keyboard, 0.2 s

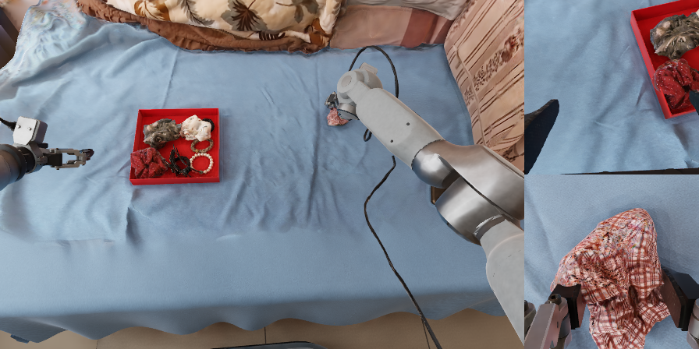R 276 801 644, 12 88 47, 91 9 -41, 54. L -404 643 387, 8 77 64, 99 0 -13, 100. Camera 820, 4 89 46, 100 -4 0

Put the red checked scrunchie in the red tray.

R> x7
